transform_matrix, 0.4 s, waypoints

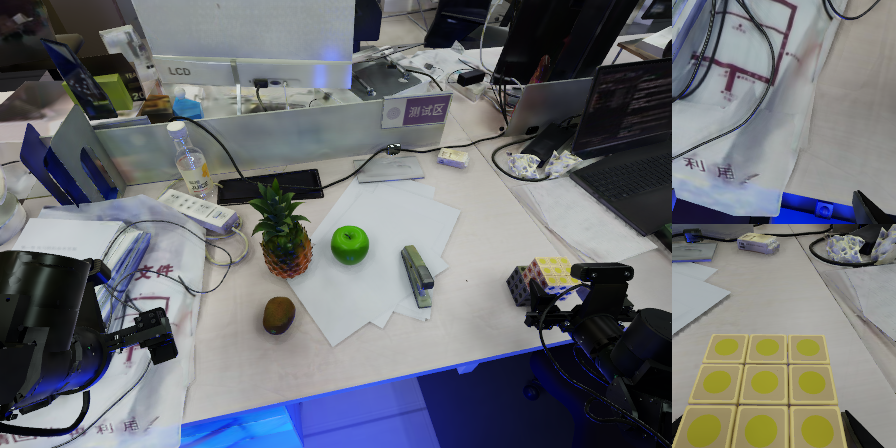R 301 -401 89, 93 -16 -32, -17 -99 0, 70. L 277 266 170, 41 9 -91, 19 -98 -1, 84. Camera 75 25 603, 64 -12 -76, -19 -98 0
right matrix: 0.316 -0.166 0.934 0.301 -0.057 -0.986 -0.156 -0.401 0.947 -0.004 -0.321 0.089; gripper: 0.070
left matrix: 0.893 0.192 0.406 0.277 0.173 -0.981 0.085 0.266 0.415 -0.006 -0.910 0.170; gripper: 0.084

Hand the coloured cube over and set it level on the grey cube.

right matrix: 0.310 -0.170 0.936 0.301 -0.054 -0.985 -0.161 -0.402 0.949 -0.001 -0.314 0.091; gripper: 0.045
left matrix: 0.893 0.193 0.407 0.277 0.173 -0.981 0.085 0.266 0.416 -0.005 -0.909 0.170; gripper: 0.085
